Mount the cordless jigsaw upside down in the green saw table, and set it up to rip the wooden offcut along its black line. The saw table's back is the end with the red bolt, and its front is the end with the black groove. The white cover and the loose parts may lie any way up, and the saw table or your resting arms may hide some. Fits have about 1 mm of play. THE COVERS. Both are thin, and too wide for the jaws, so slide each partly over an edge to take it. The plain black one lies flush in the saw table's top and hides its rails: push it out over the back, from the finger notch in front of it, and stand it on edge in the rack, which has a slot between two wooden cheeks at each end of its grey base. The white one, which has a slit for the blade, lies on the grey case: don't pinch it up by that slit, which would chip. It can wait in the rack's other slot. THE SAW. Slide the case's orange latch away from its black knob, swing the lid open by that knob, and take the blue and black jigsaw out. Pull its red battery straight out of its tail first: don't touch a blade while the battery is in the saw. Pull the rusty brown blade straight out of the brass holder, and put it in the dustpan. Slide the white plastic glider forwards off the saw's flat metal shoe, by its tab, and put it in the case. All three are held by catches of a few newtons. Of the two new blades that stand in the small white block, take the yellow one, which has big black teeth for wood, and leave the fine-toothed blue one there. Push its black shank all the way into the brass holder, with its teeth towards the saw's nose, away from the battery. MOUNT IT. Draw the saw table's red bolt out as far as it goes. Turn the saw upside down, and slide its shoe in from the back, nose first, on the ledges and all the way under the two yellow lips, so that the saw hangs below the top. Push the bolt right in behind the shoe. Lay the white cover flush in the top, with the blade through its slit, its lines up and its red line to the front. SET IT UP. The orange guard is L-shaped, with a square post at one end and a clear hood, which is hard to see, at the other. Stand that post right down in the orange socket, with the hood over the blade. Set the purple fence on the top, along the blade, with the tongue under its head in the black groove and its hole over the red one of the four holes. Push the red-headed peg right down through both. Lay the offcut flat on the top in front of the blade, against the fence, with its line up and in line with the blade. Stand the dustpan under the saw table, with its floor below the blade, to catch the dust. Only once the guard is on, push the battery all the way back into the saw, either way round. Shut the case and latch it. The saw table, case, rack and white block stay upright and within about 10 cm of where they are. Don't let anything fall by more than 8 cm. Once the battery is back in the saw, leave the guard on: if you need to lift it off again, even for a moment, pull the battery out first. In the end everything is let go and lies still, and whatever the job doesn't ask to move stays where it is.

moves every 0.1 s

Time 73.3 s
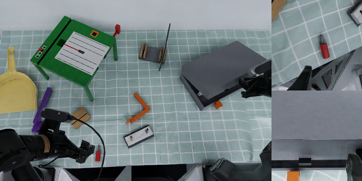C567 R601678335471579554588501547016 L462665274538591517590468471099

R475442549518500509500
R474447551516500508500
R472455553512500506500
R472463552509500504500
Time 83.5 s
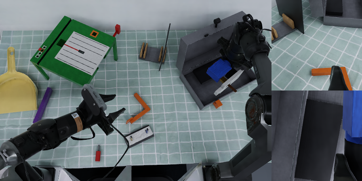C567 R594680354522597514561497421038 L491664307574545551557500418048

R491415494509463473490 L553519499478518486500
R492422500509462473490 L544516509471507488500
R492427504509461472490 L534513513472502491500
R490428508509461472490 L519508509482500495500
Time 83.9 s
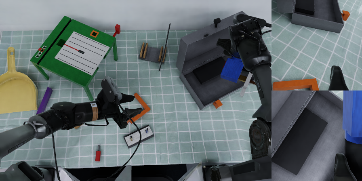C567 R593661351539588528584478451038 L506670308585544529543473414048

R488428511510461472490 L509505504490500497500
R485428511510461471490 L504502501496500499500
R481429511510461471490 L503501501
R475440511509460472490 L502501501
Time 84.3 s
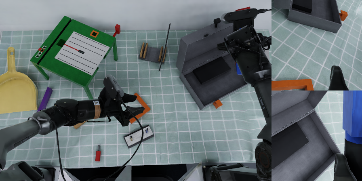C567 R591645352548573549586450491038 L508671308586544525542466416048

R471450511507459474490 L502501501
R464466512506457476490 L502501501
R458477513504456478490
R451488511504454480490
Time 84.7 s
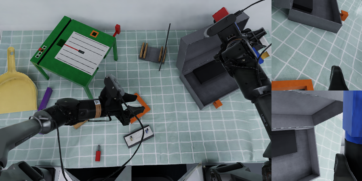C567 R583644353539565565567431529038 L508672309586544525542465416048

R447493509504454482490
R443496504506453483490
R441496501507453484490
R439496495509454485490
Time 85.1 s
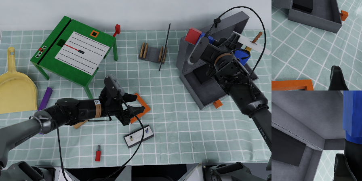C567 R570654352518564575530424558038 L508672309586544525542465416048

R437495492511454486490
R436495486513454487490
R436493482515454488490
R431494470519450488490
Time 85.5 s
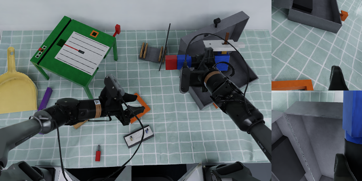C567 R555665345492563577486422561038 L508671309586544525542465416048

R428495461523446488490
R435490462523452492490
R443484467522459495490
R453477473521468498490
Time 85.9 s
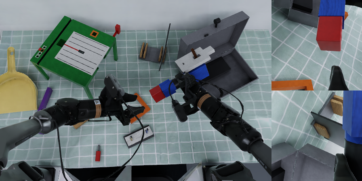C567 R541673331464557574450422536038 L508671309586544525542465416048

R459474476520473500490
R469471487517482504490
R476467497513490507490
R481465504510495509490
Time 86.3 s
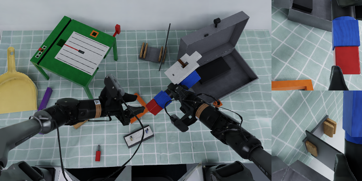C567 R536675324454554571440423521038 L508671309586544525542465416048

R483464506509497509490
R484465506509497509490
R484465506509497509490
R486469507508497508490
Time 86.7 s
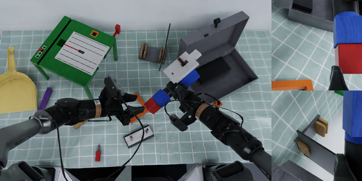C567 R534671325451549572443420516038 L508671309586544525542465416048

R490477506506498506490
R495488503503499503490
R498496501
R500500500
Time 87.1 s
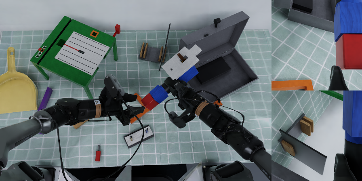C567 R531666326448544573446417512038 L508671309586544525542465416048

hold
hold
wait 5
L507503502502498499500
L515506504504497497500
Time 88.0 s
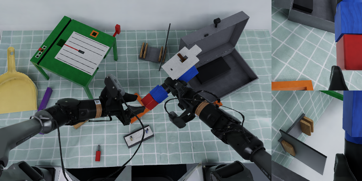C567 R531667326448544573446417512038 L508672309586544525543465417048

L518507505504496497500
L516507505503496498500
L514506505502498499500
L513505505
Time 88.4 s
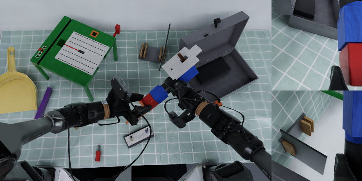C567 R531667326448545573446417513038 L514674310587540530544466417048

L513506505
L514505504
L509504502
L505502500
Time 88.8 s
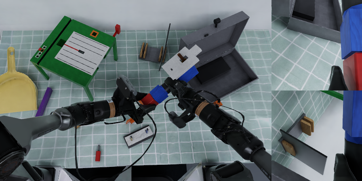C567 R531667326448545573446417513038 L518676312587540530544466417048

hold
hold
L500501499500499500460
L500501500500499500460
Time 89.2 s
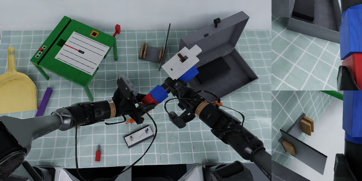C567 R532667326448545573446417513038 L518676312587540530544466417034

L500501499500500501467
L499501500500500501467
L499501500500500501467
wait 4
L497505497499499501490
L495510495498498502490
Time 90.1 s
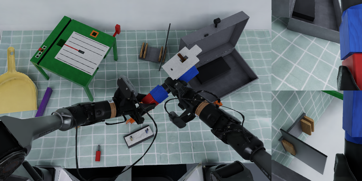C567 R532667326448545573446417512038 L518676312587540530544467417034

L494514493498498503490
L492518491497498504490
L489520489497498504490
L485522487497498504490
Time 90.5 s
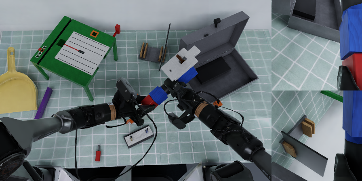C567 R531667325448545572445417512038 L518677311586540532546466418034

R501498502 L476519485498499504490
R501497502 L469514484499500504490
R500497502 L475510488499501503490
R499497501 L486504494
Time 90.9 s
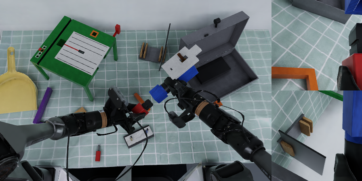C567 R531666326447544573447416512038 L510683305583546530548466419034

R500502499 L497494499
R502504498 L501490501502500496490
R502504499 L501490501502500496490
R501504499 L501490501501500496490
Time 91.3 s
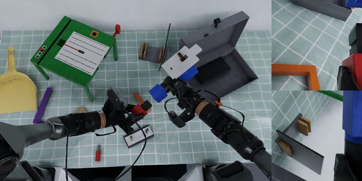C567 R531665326447543573447416512038 L509683305584546530548467419034

R501504499 L501491501501500496490
R501504498 L501493501
R501504499 L501497500
R501504499
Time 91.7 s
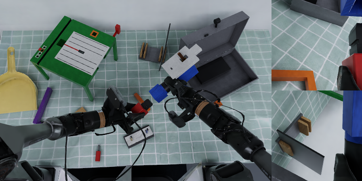C567 R531666326447544573447416512038 L510681305585543530546466418034

R501503499
R501503499
R500502499
hold
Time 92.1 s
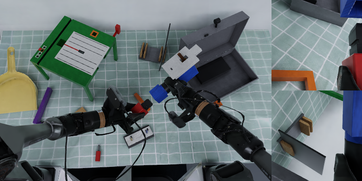C567 R531666326448544573447416512038 L510681305585543530546466418034

hold
hold
hold
R508496506498507503490
R518492513496513507490
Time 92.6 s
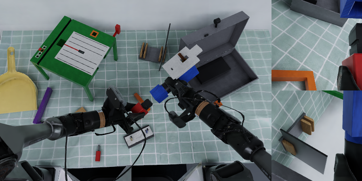C567 R532667326450545574447417515038 L510681305585543530546466418034

R531485520493523512490
R540476526491531518490
R547470527491536522490
R551469525491538524490
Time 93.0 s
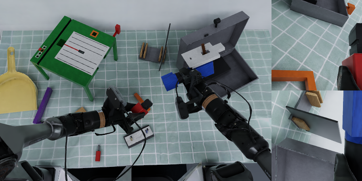C567 R543663333465547581464413534038 L510681305585543530546466418034

R553469519493538525490 L498504504501497502490
R554469515494538525490 L495508507502495504490
R554469510496538526490 L511504526502490511490
R554468506498538527490 L528501541502486517490
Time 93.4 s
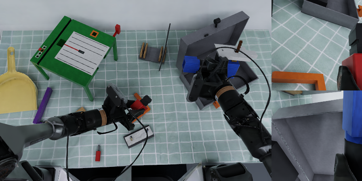C567 R562654338491549587512414549038 L511681311580547538554471421034

R553468500500538527490 L551494536495485522490
R553469496502537526490 L564490522487484525490
R550472489501536527490 L565506500481479528490
R546475484501535527490 L560523486480474530490
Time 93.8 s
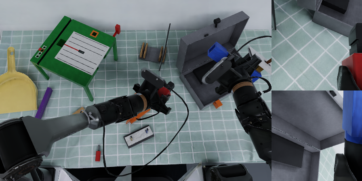C567 R578646337513550585554424536038 L532679319558569544574479436034

R536480479499532530490 L544541487488466527490
R527485475498531533490 L530548493497461524490
R515488472498527535490 L515549498505466516490
R507490470497525537490 L506546502508473509490
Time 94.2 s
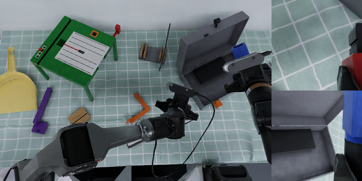C567 R586643330522559578583447517038 L544693315525582552593494464034

R496489471497523538490 L500540504507484504490
R488489472498520538490 L499534505505492502490
R484489477499516532490 L499525505504496501490
R484489481499512526490 L500521503503499501490
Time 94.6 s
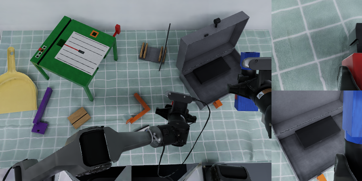C567 R584641320513569571599485496038 L544705316515580558597498477034

R490491489500507516490 L500513502
R496493495500504508490 L499507501
R499495499501501503490 L498501502
R500495501 L498500502503499501490
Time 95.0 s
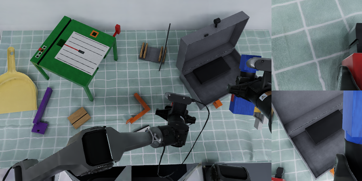C567 R581640317508572569600497491038 L544709316516580558597498477034

R500495501 L498500502503499502520
R500495501 L498500501502499502520
R500496501 L498500500502500502516
R500497501
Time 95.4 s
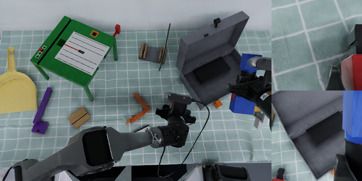C567 R581638318508571570600498491038 L544708317516579559597498476052

hold
L498501500
L498502500
hold
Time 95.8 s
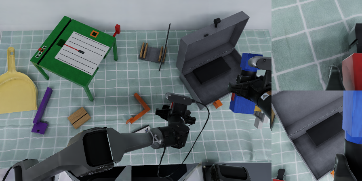C567 R581638318508571570600498491038 L544708317515579560597500477052

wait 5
L500488496
L499476492
R491497510500502507490 L494464491496501498500
R483494520500504515490 L490455490491502495500
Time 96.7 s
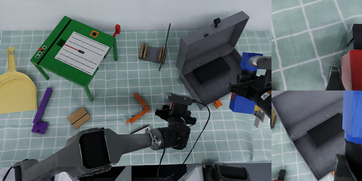C567 R580637319507571571599501490038 L543703314515580559597500476052

R468488536499508527490 L476456490482505486500
R457487548497510536490 L463462490475507479500
R446488554494512541490 L454459497478506470470
R440492555491513543490 L453451501484503464470
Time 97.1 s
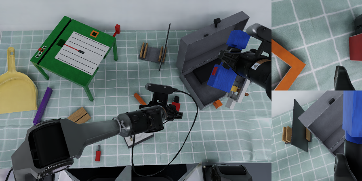C567 R567633335488573567591535479038 L529691311534586537593474475032

R436494552488514543490 L451447508495497464483
R434497549486515543490 L450446516503492466500
R431502545483515541490 L456456517507489473500
R429505541480514540490 L464464515508490478500
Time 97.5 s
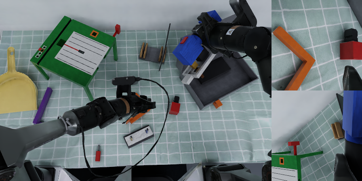C567 R545632352466573560564564458038 L513678314556572540582446482023

R427511534477514538490 L446462513511485475500
R425516529474514536490 L424456512514480469500
R429531516472516531490 L429461510514481471500
R434544505470516526490 L448468505512486476500
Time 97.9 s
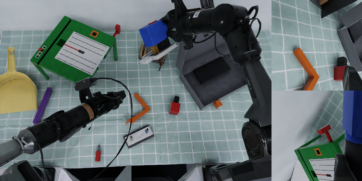C567 R522641361450573547533566432038 L491668316562551560568428490023

R447557491470516518490 L475478502509493486500
R458563483471516513490 L489484503506496492500
R468567473473516508490 L496488504504498496500
R474568468474516505490 L498490504503499497500
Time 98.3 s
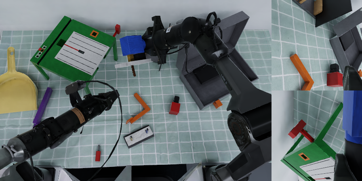C567 R509662356448579532514545412038 L487666316563544564564424489023

R480557469479514503490 L498491503503499497500
R485545473483512501490 L498491503503499497500
R492525483489508501490 L499492502502499498500
R497511490494505501490 L499495502
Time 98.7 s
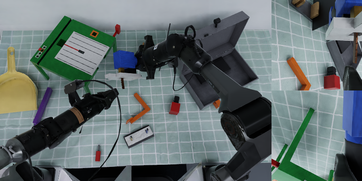C567 R504675348451584524505530405038 L487664316564541565562423488023

R499504494497503501490 L500498501
R500502496498503501490
R500501495498502501490
R501501495498502501490
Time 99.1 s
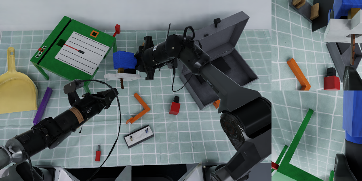C567 R504676348451584524504529404038 L487664316564541565562423488023

R501501496
R500498497
R499496499
R499497499
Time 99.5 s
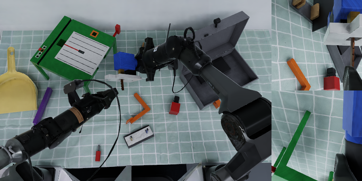C567 R505676347451584523503528404038 L487664316564541565562423488023

R499498500
hold
hold
hold
L505505504503500499500
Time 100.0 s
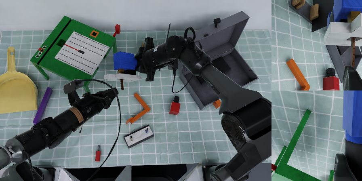C567 R505676347451584523502528404038 L487663317564541566562422488023

L511509508505500498500
L513511510505500498500
L512512508503501498500
L511511507
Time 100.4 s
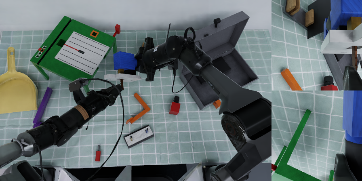C567 R504676347451584523502528404038 L490665320564535568560421484023

L510510507
L510509509
L511507509
L508506506
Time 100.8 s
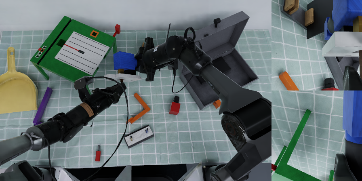C567 R504676347451584523502528404038 L493667323565535567559421484023

L505505503
L502504501
L502503500
L501503500500500500478
